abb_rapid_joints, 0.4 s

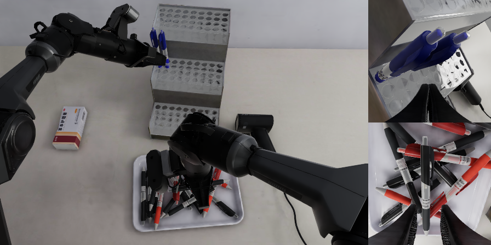R joints 53 115 -82 -7 65 -44, 253 -2 98, 7 -4 -100, 98 19 7, 24. L joints -5 128 -105 -59 61 43, 505 93 199, 28 -77 -57, -52 -62 58, 0. Camera 12 5 718, 52 4 -85, 4 -100 -2
T_ROB_R: MoveAbsJ [52.9,115.1,-82.5,-7.2,64.5,-44.0], vmax, fine, tool0;
T_ROB_R: g_MoveTo 23.7;
T_ROB_L: MoveAbsJ [-5.4,127.6,-105.2,-58.9,60.9,43.5], vmax, fine, tool0;
T_ROB_L: g_MoveTo 0.0;

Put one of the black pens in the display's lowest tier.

T_ROB_R: MoveAbsJ [52.9,120.2,-83.9,-7.6,64.8,-44.2], vmax, fine, tool0;
T_ROB_R: g_MoveTo 23.2;
T_ROB_L: MoveAbsJ [-5.0,128.1,-101.5,-61.1,59.0,47.8], vmax, fine, tool0;
